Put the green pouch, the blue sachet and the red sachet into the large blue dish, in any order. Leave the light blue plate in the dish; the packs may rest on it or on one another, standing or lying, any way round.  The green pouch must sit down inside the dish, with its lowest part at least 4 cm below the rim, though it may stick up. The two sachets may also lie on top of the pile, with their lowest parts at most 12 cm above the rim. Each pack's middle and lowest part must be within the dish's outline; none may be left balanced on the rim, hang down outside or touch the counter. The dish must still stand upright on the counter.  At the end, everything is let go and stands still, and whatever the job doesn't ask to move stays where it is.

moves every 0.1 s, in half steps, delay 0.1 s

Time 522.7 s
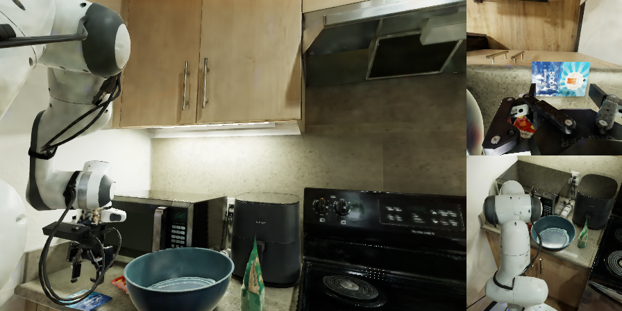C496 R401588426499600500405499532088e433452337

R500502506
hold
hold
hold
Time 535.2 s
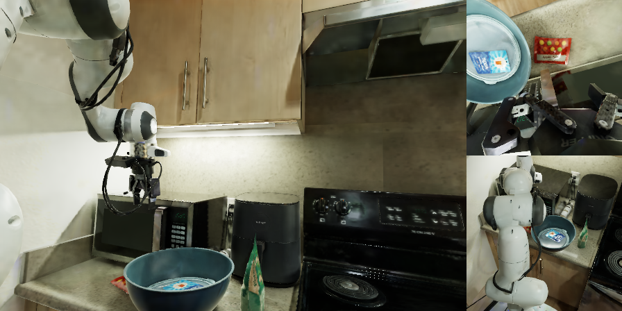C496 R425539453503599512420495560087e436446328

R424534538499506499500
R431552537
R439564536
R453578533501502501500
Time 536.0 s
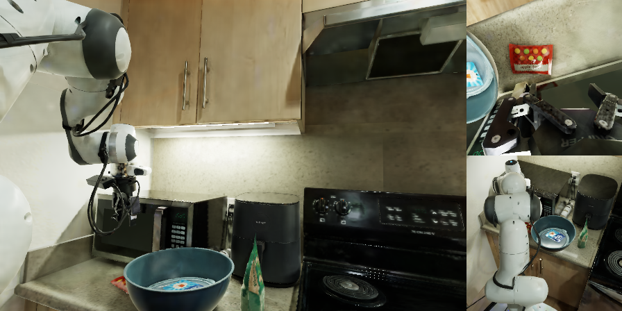C496 R409560461504599513421496561087e432456342

R479592514
R481592512
R481592512503504500500
R483588512
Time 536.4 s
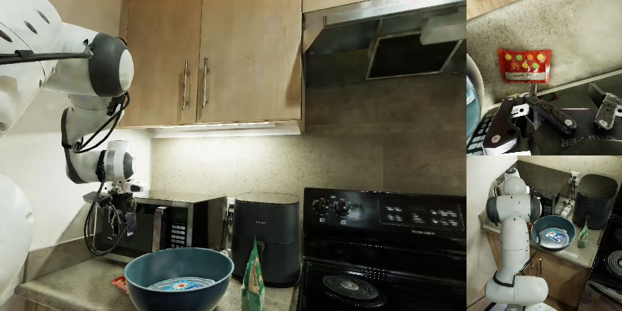C496 R407572462504599513421495561087e431460346

R485578510
R489566509
R495542509
R496532510
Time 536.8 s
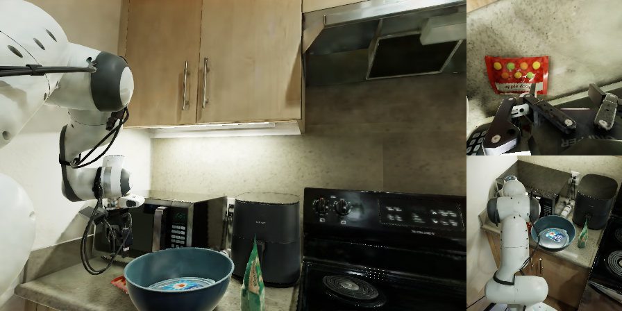C496 R405583462504599513422495562087e429465350

R496526510
R493524510
R495524509
R495524509
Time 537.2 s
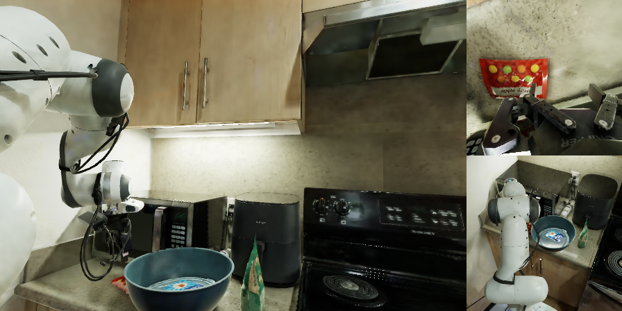C496 R404586463504599514422495562087e429467352

R495524509
R496524507
R496524507
R498518509
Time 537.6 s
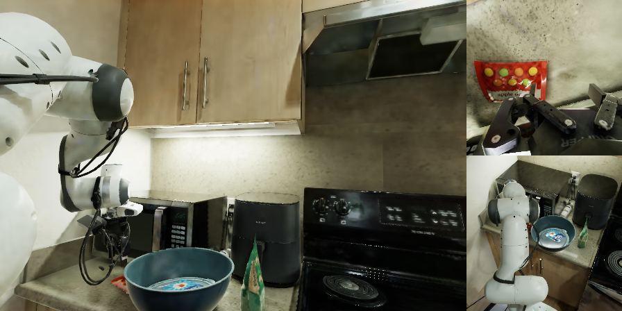C496 R404589463504599514422495562087e428469353

R499510507
R499506507
R500502506
R500502506
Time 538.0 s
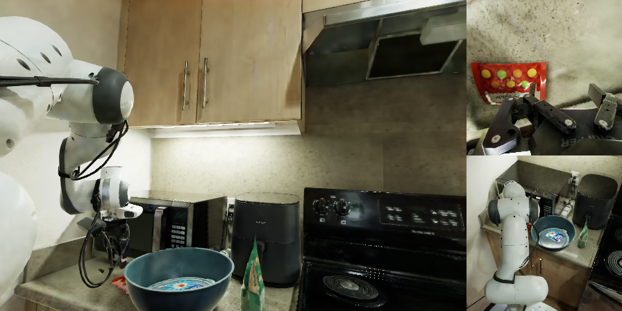C496 R404590464504599514422495562087e428470354

R499504504
R500504503
R500504503
hold
hold
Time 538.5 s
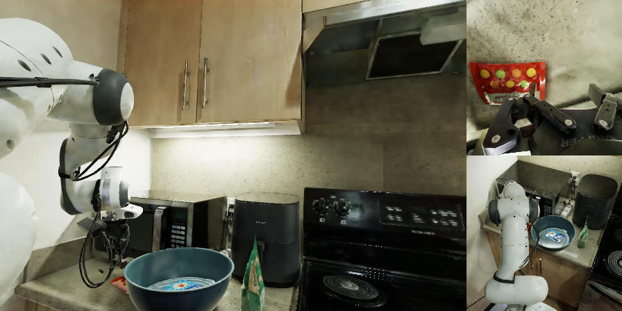C496 R404591464504599514422495563087e428470354

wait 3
R499522499
R497544497
R496558499
R496564499
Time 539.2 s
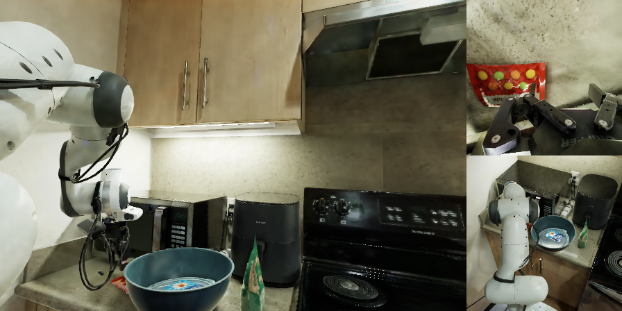C496 R403595464505599514422495563087e428472355

R497550500
R497536503
R499522504
R499516504
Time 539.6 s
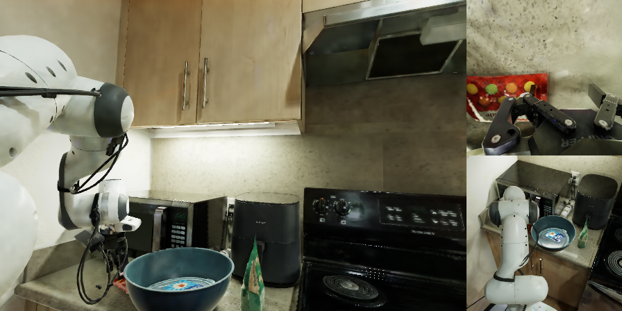C496 R403602463504599514422495562087e427475357

R481510485
R462510465
R444510446
R435510426
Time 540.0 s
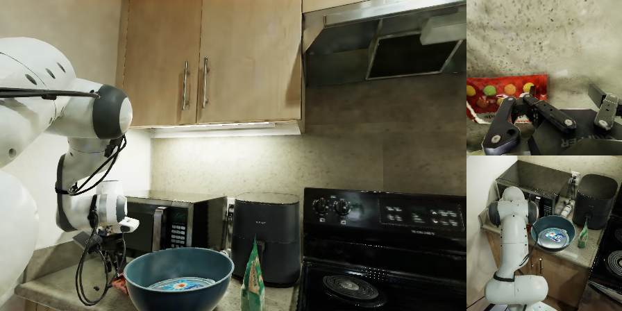C496 R399602463505599515422494562087e425475357

R453510430
R475510439
R504478460
R522444477
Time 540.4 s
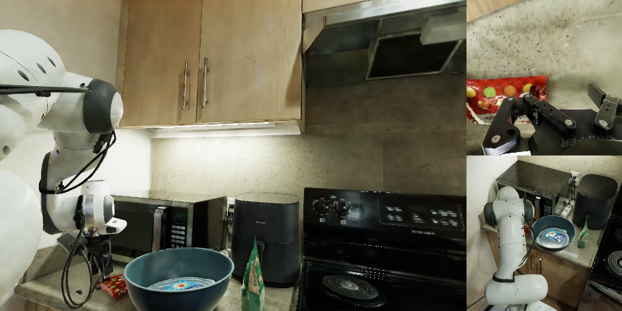C496 R392602458505599515422494562087e422473355

R548436468494502497500
R569436455493502496500
R582450437490500496500
R581462430489498498500
